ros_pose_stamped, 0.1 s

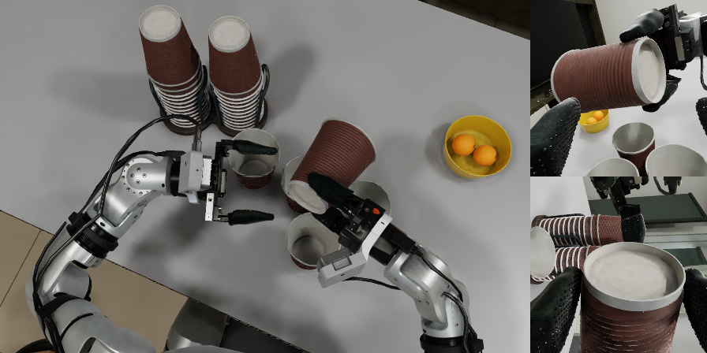R 298 11 268, 27 96 -7, 9 4 99, 65. L 289 72 263, 30 -95 12, -93 -32 -21, 78. Camera 67 -16 961, 31 13 -94, 38 -92 0
right_pose: {position: {x: 0.2977, y: 0.0108, z: 0.2677}, orientation: {x: 0.127, y: 0.719, z: 0.680, w: 0.067}}
right_gripper: {position: 0.0653}
left_pose: {position: {x: 0.2889, y: 0.0721, z: 0.2632}, orientation: {x: 0.489, y: -0.447, z: 0.647, w: 0.377}}
left_gripper: {position: 0.0775}

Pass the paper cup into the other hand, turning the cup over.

right_pose: {position: {x: 0.3002, y: 0.0068, z: 0.2593}, orientation: {x: -0.019, y: 0.748, z: 0.621, w: 0.233}}
right_gripper: {position: 0.0622}
left_pose: {position: {x: 0.2955, y: 0.0716, z: 0.2670}, orientation: {x: 0.582, y: -0.419, z: 0.551, w: 0.427}}
left_gripper: {position: 0.0780}
